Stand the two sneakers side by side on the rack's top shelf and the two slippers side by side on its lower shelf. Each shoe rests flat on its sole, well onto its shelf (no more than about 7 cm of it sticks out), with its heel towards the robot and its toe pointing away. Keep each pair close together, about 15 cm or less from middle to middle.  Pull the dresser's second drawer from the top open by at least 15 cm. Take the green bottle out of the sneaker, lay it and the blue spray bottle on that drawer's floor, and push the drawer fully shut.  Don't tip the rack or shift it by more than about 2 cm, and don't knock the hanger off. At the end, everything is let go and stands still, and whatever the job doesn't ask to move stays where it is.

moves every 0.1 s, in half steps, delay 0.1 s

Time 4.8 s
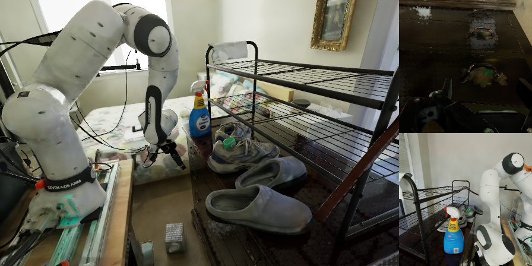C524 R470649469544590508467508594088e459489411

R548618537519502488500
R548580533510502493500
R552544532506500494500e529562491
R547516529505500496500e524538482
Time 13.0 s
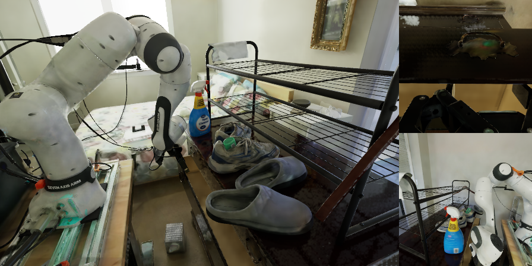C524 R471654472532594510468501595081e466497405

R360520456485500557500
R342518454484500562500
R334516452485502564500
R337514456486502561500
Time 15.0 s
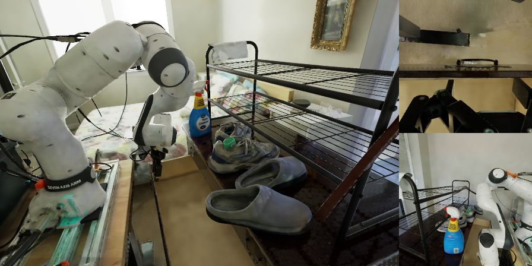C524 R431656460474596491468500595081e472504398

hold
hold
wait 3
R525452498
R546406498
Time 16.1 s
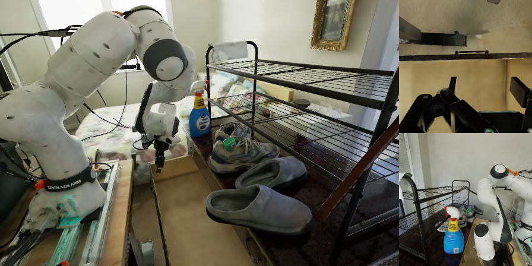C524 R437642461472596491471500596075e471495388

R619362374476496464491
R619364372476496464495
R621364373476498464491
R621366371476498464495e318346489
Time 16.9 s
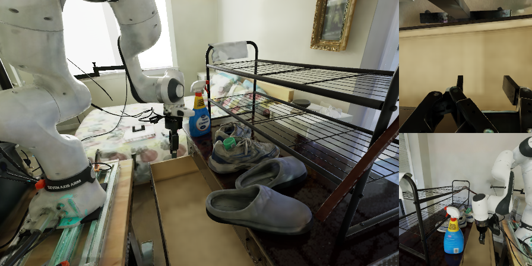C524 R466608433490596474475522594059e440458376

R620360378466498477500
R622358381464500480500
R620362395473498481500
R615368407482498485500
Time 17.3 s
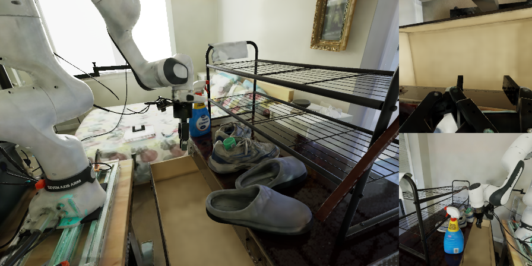C524 R480591416494592461477537590059e419450382

R606384418502496487500
R599398422517494488500
R590416433536490488500
R584428446550488486500
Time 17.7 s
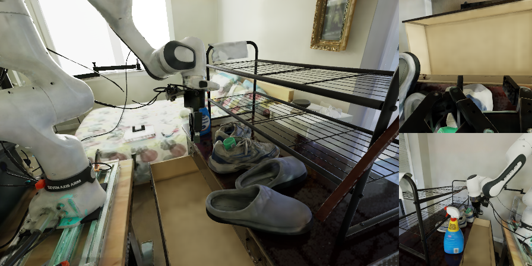C524 R493579405495593465478533592059e407448387

R573440454558484486500
R568448455563484486500
R564452458564484484500
R563456461566486483500
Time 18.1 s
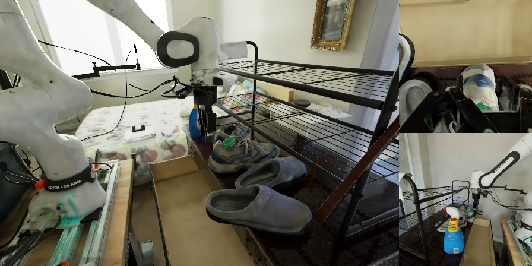C524 R502573398496600496474503597059e403447384

R559462467564490476500
R559468473562496472500
R552478479558502465500
R548486480554508460500
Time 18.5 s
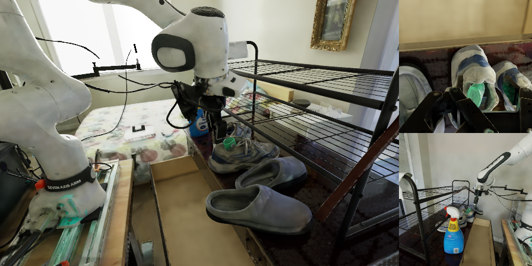C524 R509569394504594533471470591059e404447378

R542490480551514456500
R539492479549518455500
R529492480531514465500
R520490483514508477500
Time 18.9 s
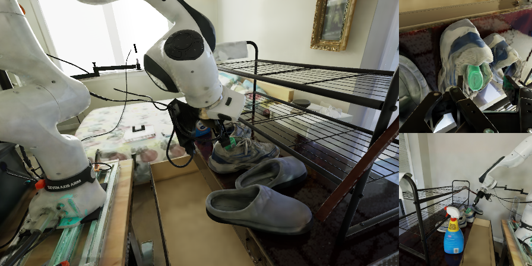C524 R514570393524578558470449581059e406447374

R514486491502502487500
R512480498498500492500
R511480496496498493500
R510480493496500493500
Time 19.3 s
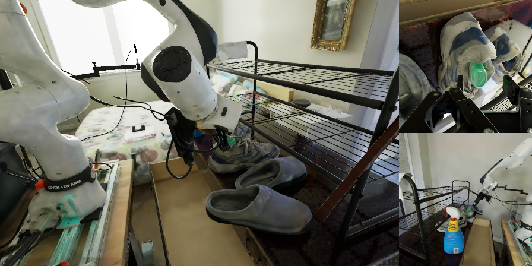C524 R515571392529573561469447579059e408447373

R512480490496500493500
R508484491
R505488494
R501496496
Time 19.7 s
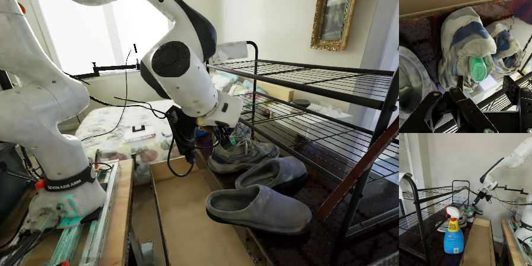C524 R516568391531573560468449579059e406447373

hold
R496506499
R496506499
R496506499
R496506499
R496506499
R496506499
R497504499
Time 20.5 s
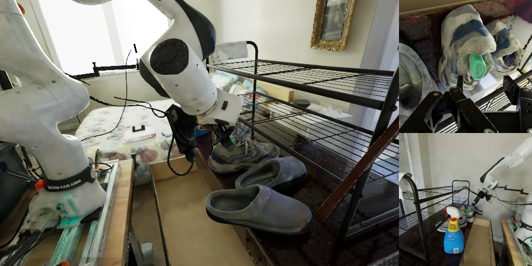C524 R516568391532573560468449580059e405447373

hold
hold
hold
hold
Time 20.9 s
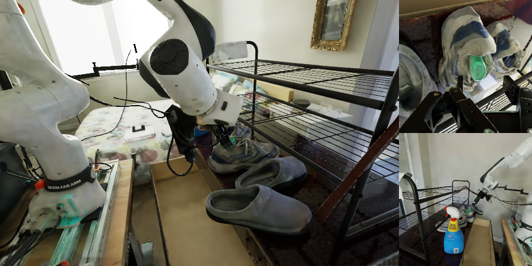C524 R516568391532574560467449580059e406447373

R512522517
R521542533499498498500
R530556549
R538564559499498498500
R539554550
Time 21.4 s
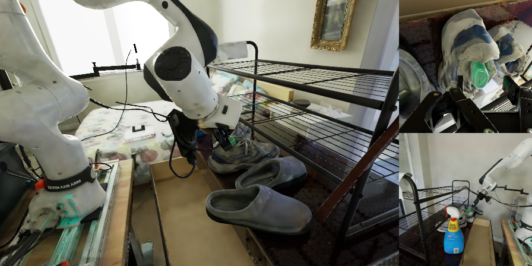C524 R516573394531575559466451580059e410447373

R538540540
R533522525
R528508514505502496500
R522498510505504494500
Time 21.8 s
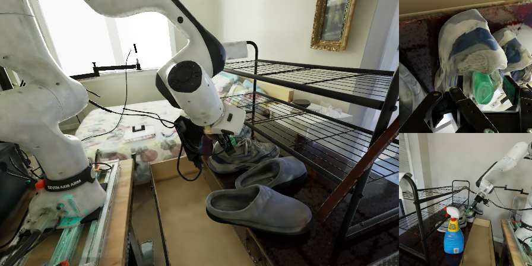C524 R519580399529576558465452580059e417449372

R519494508505504494500
R518494509503504497500
R516494510
R513496508503502497460
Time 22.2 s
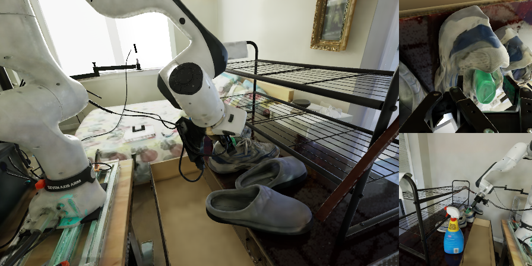C524 R520580399530575559465451580059e419449372

R508498506502502499460
R504502501502502499460
R502502499500500500460
R501502497500500500465
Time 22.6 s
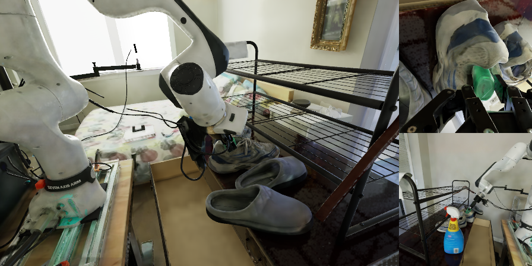C524 R521579401531574559465451580031e419449372

R499500498500500500473
R499500498500500500473
R499498498500500500473
hold
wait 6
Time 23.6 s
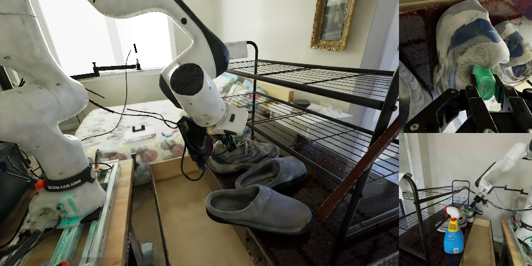C524 R521580400531574559465451580027e419449372

hold
R494478487
R491456478
R484426463
R475402454
R468370453501500502490
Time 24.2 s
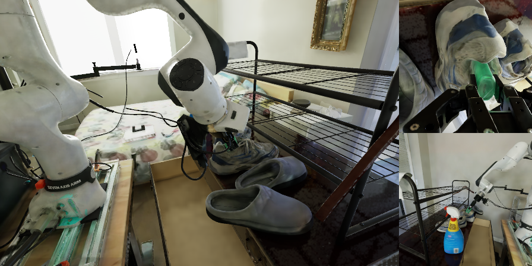C524 R522576397532574559464452580027e416448372

R459352458499498504490
R452382475485488513490
R446420494471476522490
R446464509459466530490
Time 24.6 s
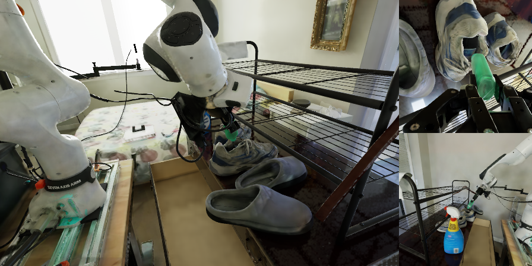C524 R520558390529577557461454580027e403447375

R454492515452462534490
R460506513450460535490
R467510508448458535490
R470514505448458535490
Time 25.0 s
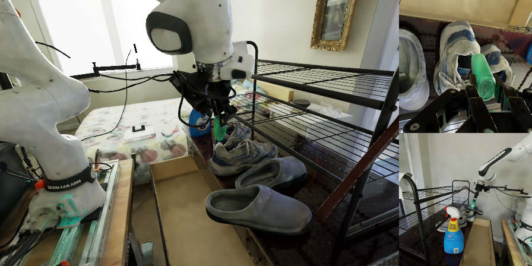C524 R512556392506591540449468580027e400447377

R474516504448458535490
R466530505447458532490
R460542506448458527490
R442568508447456519490
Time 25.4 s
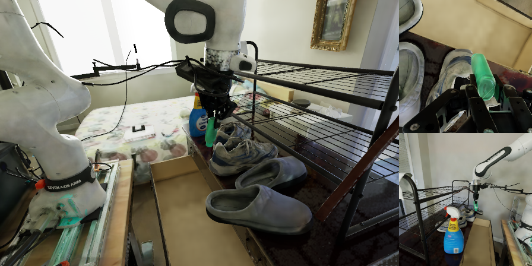C524 R507559393486598513434481573027e405447378

R426586513447456513490
R407608517449454506490
R395624519449452499490
R388634517450450495490
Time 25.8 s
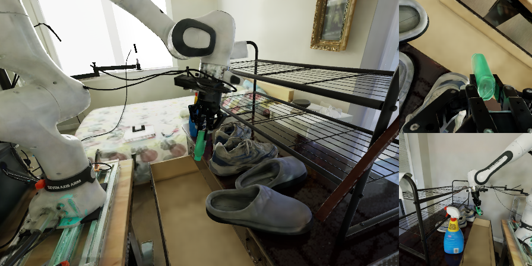C524 R496572395478596484419491558027e410448379

R385638516451448492490
R388638517453448492490
R390640518456448493490
R409644517458450494490
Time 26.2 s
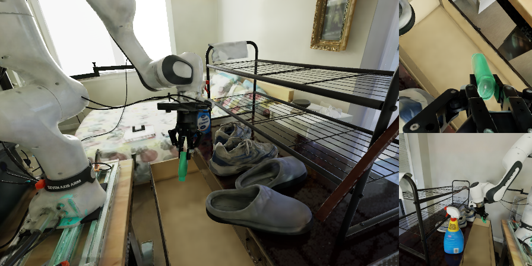C524 R479592396488588454406505534027e416449382

R425650514463452495490
R456658499463458497490e702608542
R481664485463462497490e700638566
R518670465461464496490
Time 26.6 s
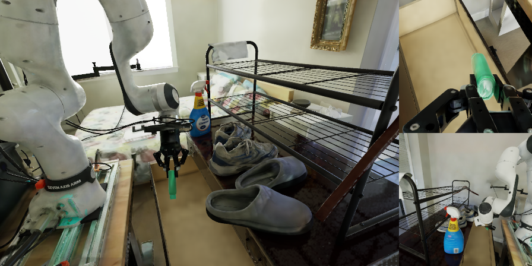C524 R467612396505578437401511506027e438458383

R544672452460464494490
R560678445462466493490
R567680439462466493490
R568678438462464491490
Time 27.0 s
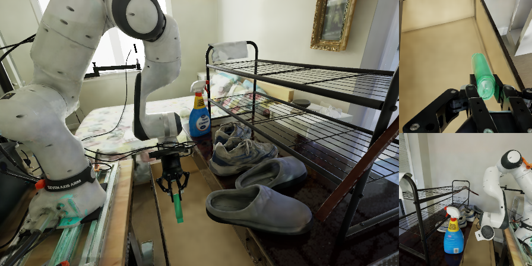C524 R472635389518566427402510485027e461480393

R568676438461462489490e554712604
R550626461472472490490e525656586
R536576482482480489490
R527530500490488488490
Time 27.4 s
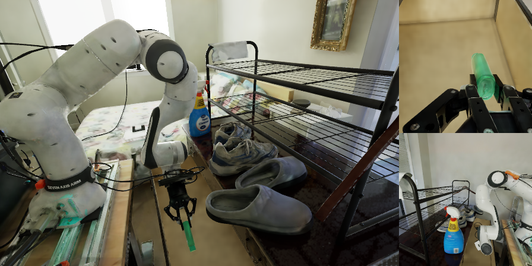C524 R478658379528554420405505471027e471505402

R525500507494490489490
R525488505496492489490
R519486500497492490490
R512488498498494492490
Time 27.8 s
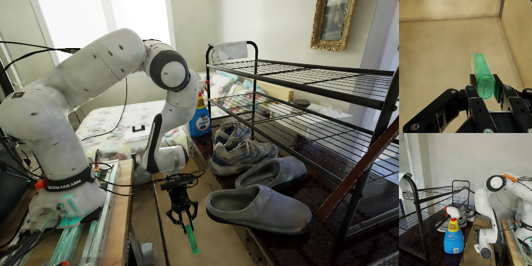C524 R480661380530551420405506468027e471511405

R506492498498496494490
R502492499
R499494498
R497496497
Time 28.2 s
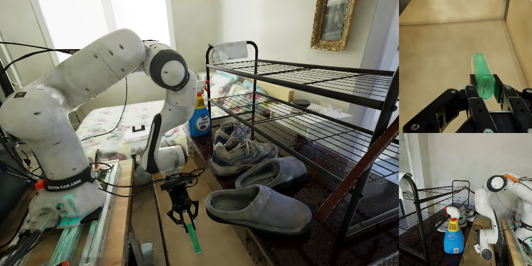C524 R481660380534549420406509466027e470511407

R497496497
R497498497
hold
hold
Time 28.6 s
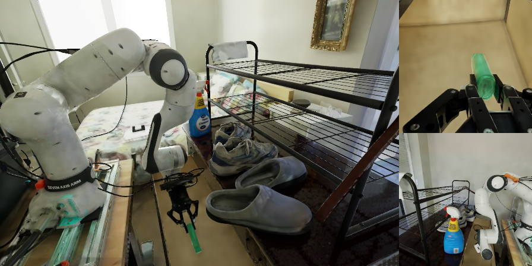C524 R481660380534549420407509466027e470510407

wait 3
R500526494497500499490
R503548489493500498490
R504566486491500497490
R504580486488500495490
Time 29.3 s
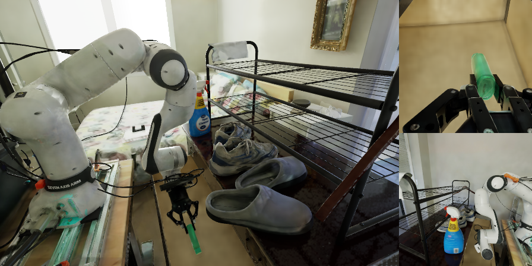C524 R481661379534549420406509466027e470512407

R504576492488500495490
R502566499491500497490
R503548503492500496490
R503532503495500497490
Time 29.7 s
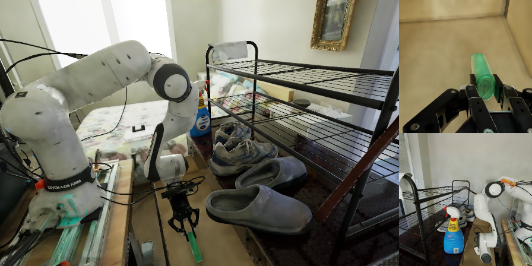C524 R481669377534546418406509466027e471521409

R503520503
R503514501
R501512502495498497521
R500512500495498497521
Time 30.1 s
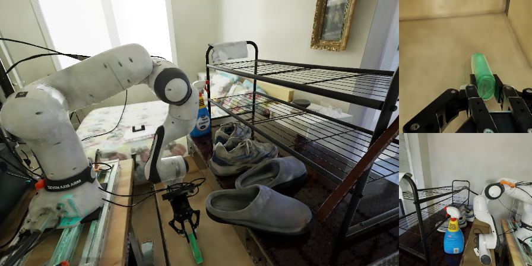C524 R482670377534545418406509466027e471523409

R498512501496500499521
R496512501497500499513
R496508501
R497504499
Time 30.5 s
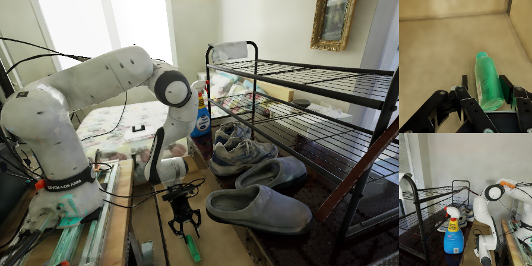C524 R482672378536544417407509465048e471525410

hold
R499496498
R497496499
R497496499
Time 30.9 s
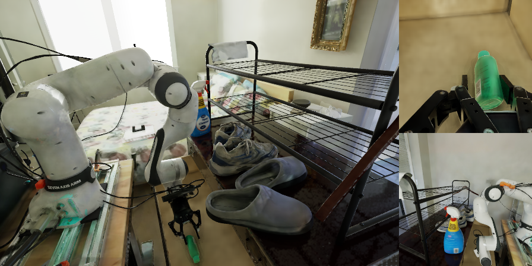C524 R482672377536543417407510465048e470526411

R497496499
R498496501
R498496501
hold
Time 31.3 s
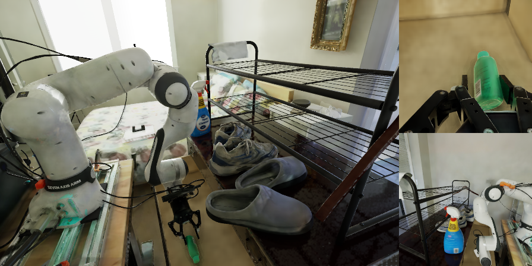C524 R482672377535543417407510465048e470526411

hold
hold
hold
hold
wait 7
